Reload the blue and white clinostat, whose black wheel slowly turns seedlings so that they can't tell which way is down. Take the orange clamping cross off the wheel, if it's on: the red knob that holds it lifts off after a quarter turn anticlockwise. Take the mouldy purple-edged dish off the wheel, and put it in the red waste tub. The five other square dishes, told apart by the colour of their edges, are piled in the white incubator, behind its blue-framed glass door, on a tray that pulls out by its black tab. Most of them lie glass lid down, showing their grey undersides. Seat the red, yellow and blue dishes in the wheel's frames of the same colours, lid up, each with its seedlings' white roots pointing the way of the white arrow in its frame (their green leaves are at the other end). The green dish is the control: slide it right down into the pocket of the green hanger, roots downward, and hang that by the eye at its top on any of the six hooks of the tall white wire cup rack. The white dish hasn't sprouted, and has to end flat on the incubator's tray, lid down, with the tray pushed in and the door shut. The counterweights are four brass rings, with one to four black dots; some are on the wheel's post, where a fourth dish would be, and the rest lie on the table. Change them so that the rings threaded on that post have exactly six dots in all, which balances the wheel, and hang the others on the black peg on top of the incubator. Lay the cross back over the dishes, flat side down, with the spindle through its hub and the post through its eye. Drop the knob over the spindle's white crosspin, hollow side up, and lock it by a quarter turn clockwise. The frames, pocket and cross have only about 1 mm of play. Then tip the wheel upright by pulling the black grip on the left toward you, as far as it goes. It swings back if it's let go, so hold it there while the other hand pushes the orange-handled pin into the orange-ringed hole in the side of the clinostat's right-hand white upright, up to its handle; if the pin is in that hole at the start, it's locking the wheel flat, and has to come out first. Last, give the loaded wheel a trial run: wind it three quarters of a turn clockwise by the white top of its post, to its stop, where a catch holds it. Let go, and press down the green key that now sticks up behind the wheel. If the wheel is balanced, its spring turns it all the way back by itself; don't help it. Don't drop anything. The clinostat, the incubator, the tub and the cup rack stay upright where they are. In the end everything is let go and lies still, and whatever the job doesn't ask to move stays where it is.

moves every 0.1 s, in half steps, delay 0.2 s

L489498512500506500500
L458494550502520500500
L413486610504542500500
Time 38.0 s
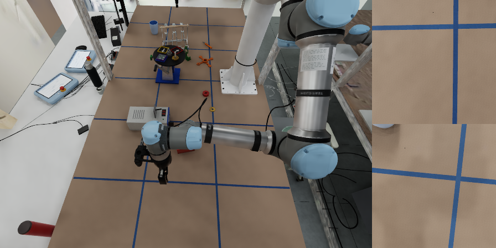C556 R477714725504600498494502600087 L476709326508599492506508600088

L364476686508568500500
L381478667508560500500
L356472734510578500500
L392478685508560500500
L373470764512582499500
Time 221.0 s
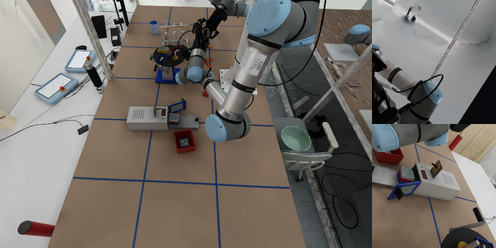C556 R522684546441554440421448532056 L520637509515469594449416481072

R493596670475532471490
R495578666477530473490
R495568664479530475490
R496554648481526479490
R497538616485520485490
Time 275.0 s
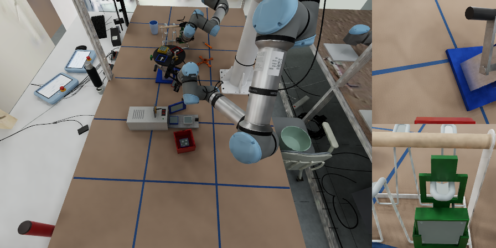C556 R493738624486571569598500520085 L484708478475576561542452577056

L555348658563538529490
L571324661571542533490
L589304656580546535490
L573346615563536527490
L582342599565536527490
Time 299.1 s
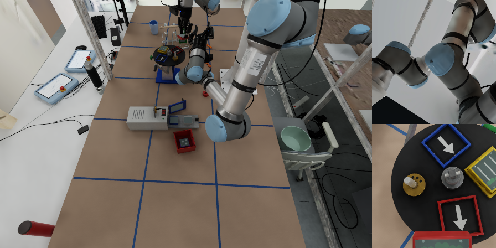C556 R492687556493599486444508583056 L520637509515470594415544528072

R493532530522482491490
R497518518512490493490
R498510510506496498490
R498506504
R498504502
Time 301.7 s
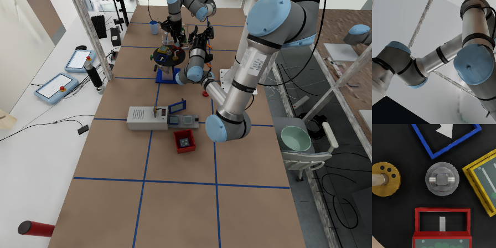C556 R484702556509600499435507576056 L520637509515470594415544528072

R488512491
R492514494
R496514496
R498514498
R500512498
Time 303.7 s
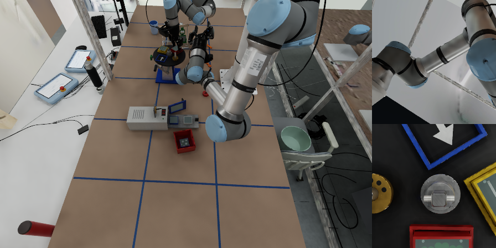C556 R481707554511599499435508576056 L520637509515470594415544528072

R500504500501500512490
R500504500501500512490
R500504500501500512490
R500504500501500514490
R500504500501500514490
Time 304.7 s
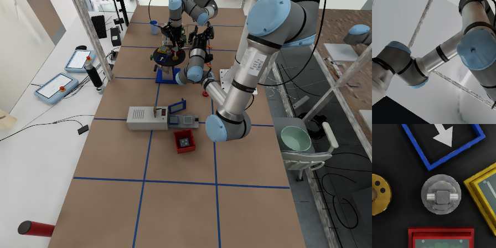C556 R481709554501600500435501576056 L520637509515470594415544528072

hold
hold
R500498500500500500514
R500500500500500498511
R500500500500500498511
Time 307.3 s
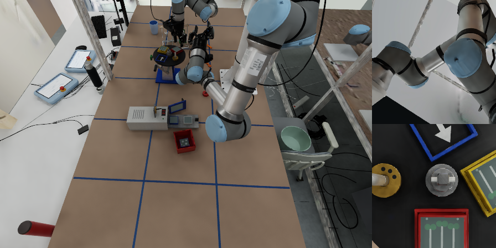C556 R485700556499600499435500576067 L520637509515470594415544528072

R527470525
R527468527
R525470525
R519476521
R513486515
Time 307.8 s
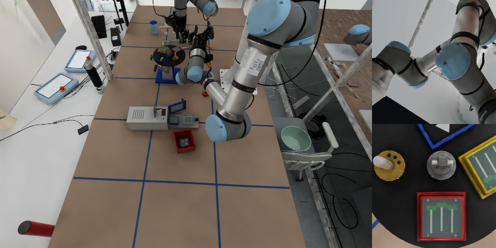C556 R489695560499600499435500576067 L520637509515470594415544528072

R508492510
R504498506
R502500506
R500502504
R500502504
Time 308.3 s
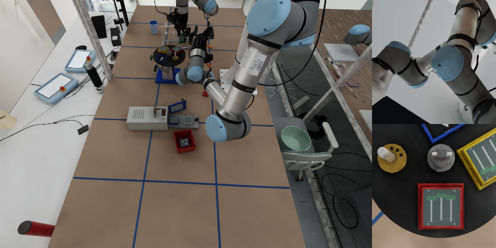C556 R491693561499600499435500576067 L520637509515470594415544528072

hold
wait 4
L500502500500500496500
L496508498496500490500
L490520494489500480500
L482532491481500467500
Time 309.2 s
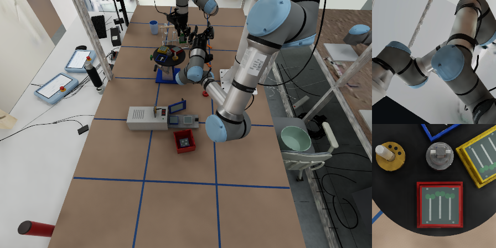C556 R491693562500600500435500576067 L520637509515470594415545528072

L475546485474498453500
L469560479467498439500
L463574472463494428500
L456586464458492418500
L454596456456488408500
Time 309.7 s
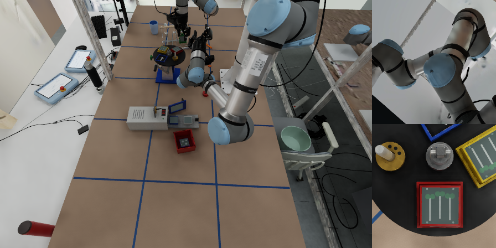C556 R491693562500600500435500576067 L517643507509479597428566521072

L452604446454482400500
L451612438453478394500
L451616428455472390500
L453618420457466390500
L456618412461462390500
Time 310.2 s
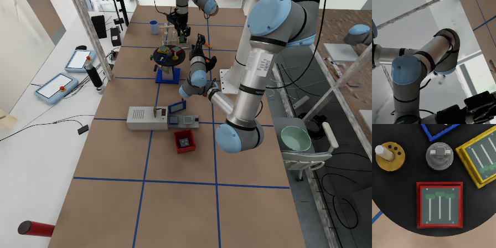C556 R491693562500600500435500576067 L510659500496501600469595498072

L460614408463458393500
L464610405468454397500
L470602405470454405500
L474594407474454413500
L480582413477456425500
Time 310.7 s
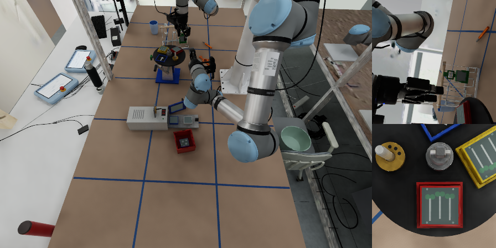C556 R491693562500600500435500576067 L504676487484527595528594478072

L485570423481460437500
L487554434486466449500
L492538452488474464500
L493522468493484478500
L495512480495490488500
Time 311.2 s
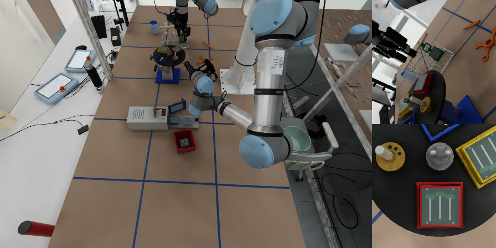C556 R491693561500600500435500576067 L502688475478544587562575478072

L496506490498494494500
L498502494
L498500496
hold
hold
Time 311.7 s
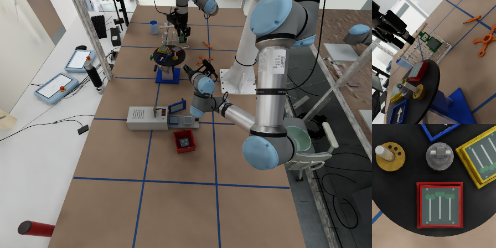C556 R491693561500600500435500576067 L501689473476546585567571480072

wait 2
L498502500
L496508498500496494500
L490518498497490486500
L484532495495482474500
L476546491490474464500
L471560487488466454500
L465572483486458447500
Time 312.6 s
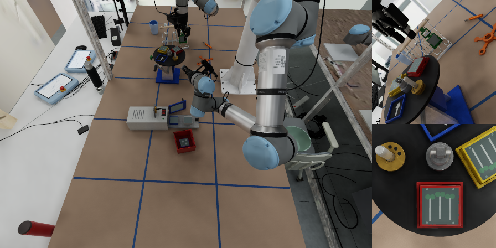C556 R491693561500600500435500576067 L500691473475549583573566483072

L463582478485448439500
L461590470483440435500
L460598462481432431500
L462604454481424427500
L464606445481416427500
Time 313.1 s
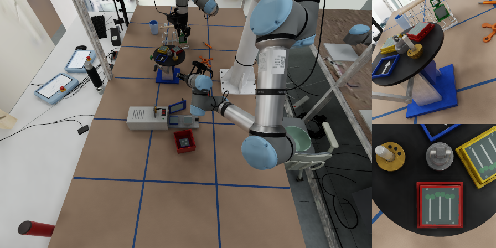C556 R491693561500600500435500576067 L495703469473564572592540500072

L467606437481410427500
L471606431479404429500
L475604423479400433500
L480600417477398437500
L486594413478396443500
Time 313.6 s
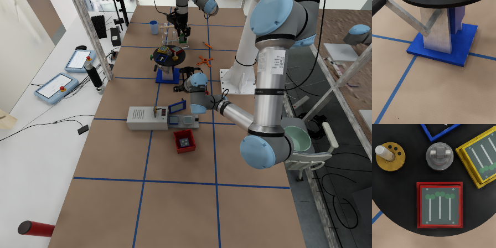C556 R491693561500600500435500576067 L490720460473581551591505540072

L490588410476396447500
L496580410476398453500
L500572410476400459500
L504562412476404465500
L507554418479410471500
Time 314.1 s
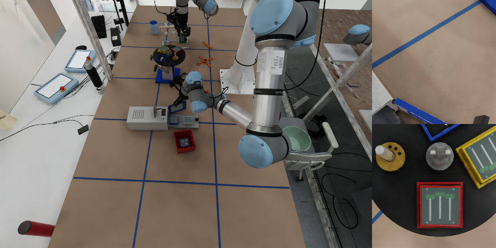C556 R491693561500600500435500576067 L488733447477594526556491582072

L509544424479418477500
L509536432481428481500
L510528442483440485500
L508522454488452489500
L507514468490466492500
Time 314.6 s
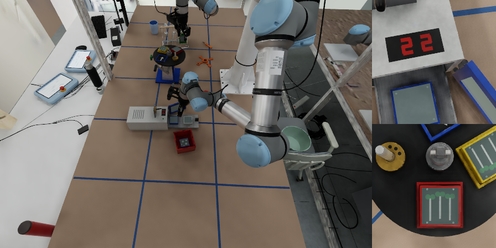C556 R491693561500600500435500576067 L489741435483598506515496599072

L505510480494478496500
L504506490496488498500
L502502496498494498500
hold
hold
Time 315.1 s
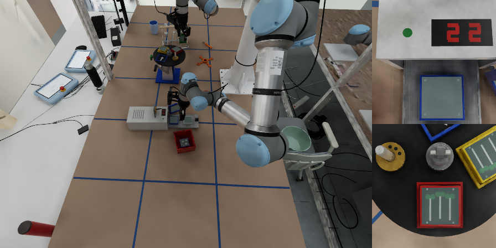C556 R491693561500600500435500576067 L490743430486599500500500600072

hold
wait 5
L488508501
L480514499
L470522499
L472520499
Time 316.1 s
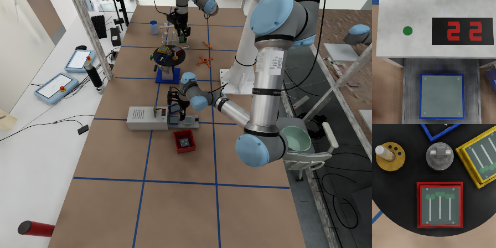C556 R491693561500600500435500576067 L490743431487599500500500600072

L470522499
L468524499
L464526498
L470522497
L468524497
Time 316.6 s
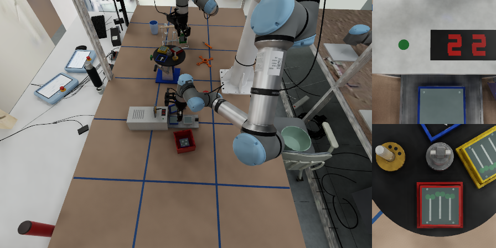C556 R491693561500600500435500576067 L485746431487599500500500600072

L468524497
L466526497
L470522499
L478522499
L486520499
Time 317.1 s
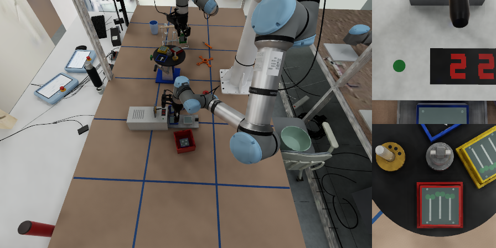C556 R491693561500600500435500576067 L480750431487599500500500600072

L492522498
L496522498
L498522498
L500524498
L502520500
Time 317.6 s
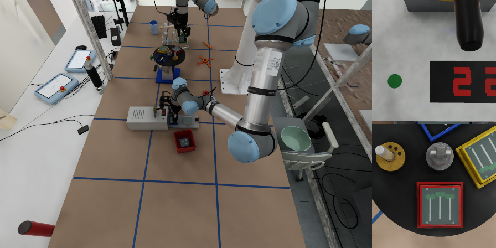C556 R491693561500600500435500576067 L478753430486599500500500600072

L502514500
L502510500
L502506500
L500504500500500500460
L500504500500500500460
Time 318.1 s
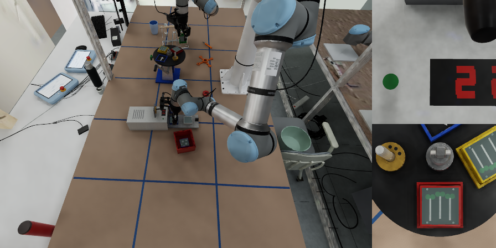C556 R491693561500600500435500576067 L479755430486599500500500600072

L500502500500500500460
hold
L500500500500500500460
L500500500500500500460
L500500500500500500460
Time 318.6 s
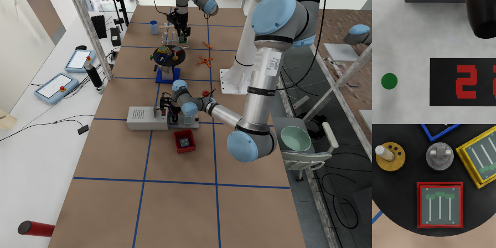C556 R491693561500600500435500576067 L479755430486599500500500600056

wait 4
L502488500
L502476500
L502470500
L500460498
L498454496
L498456496
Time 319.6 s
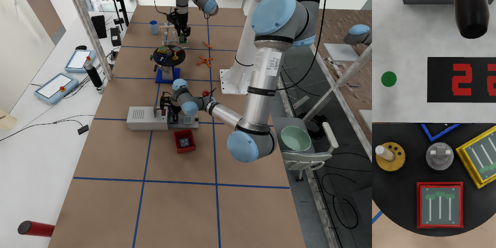C556 R491693561500600500435500576067 L479753431486599500500500600056

L498466498
L498476498
L498486498
L498492498
L500494498
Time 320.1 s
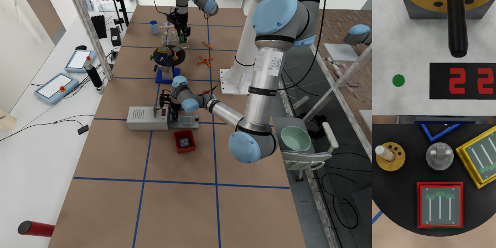C556 R491693561500600500435500576067 L479748431486599500500500600056

L500496498
hold
hold
hold
hold
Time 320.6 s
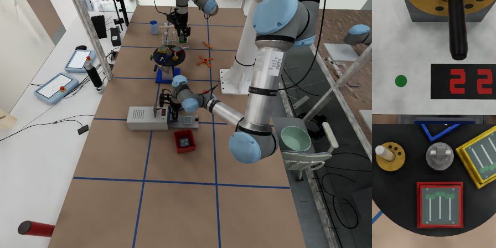C556 R491693561500600500435500576067 L479748430486599500500500600056

hold
L502482510508504504490
L513440531522516509490
L524394551539528514490
L530380557541532516490
L526402545533526515490
L519432529522518509490
L511462518512510505490
L504480510506506502490
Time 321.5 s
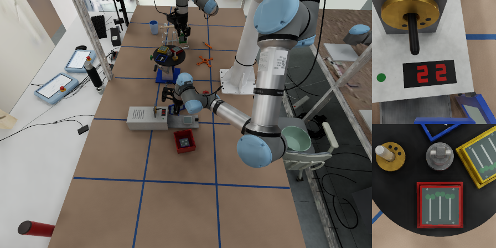C556 R491693561500600500435500576067 L482734437481596519513484598056

L502492504
L500496502
hold
hold
hold
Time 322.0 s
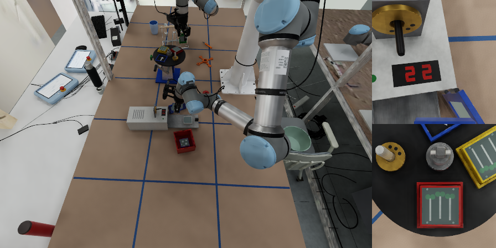C556 R491693561500600500435500576067 L483732438481596522516481597056

hold
L498500506500500502490
L495492526506504504490
L492482554512508507490
L490466593523516513490
L489450629533522517490
L491430663541528522490
L496408690551534526490
L505384712557538530490
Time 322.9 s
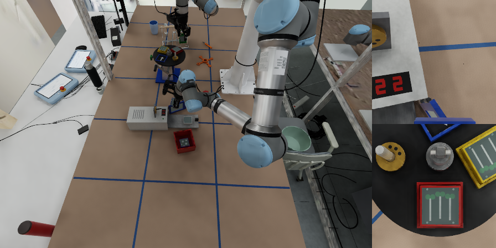C556 R491693561500600500435500576067 L481726450477591533524472593056

L518362725565542533490
L519388675553534526490
L532370677557536528490
L546352678563538529490
L564324685571542533490
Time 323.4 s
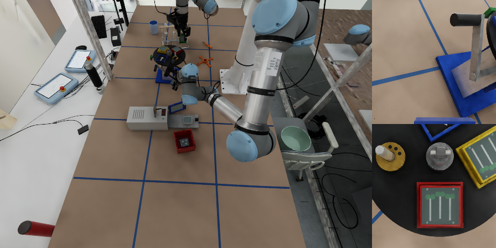C556 R491693561500600500435500576067 L482709480474573563547453575056

L554356646557534526490
L568342639563536525490
L582330629567538527490
L597308624575542529490
L611294613581544531490
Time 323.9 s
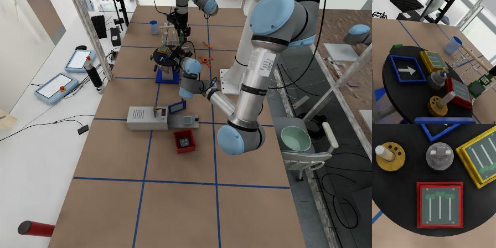C556 R491693561500600500435500576067 L490685504480545587567441546056

L618292593583544529490
L621300569581542527490
L618316545577538525490
L609336525571534521490
L599360510563530519490
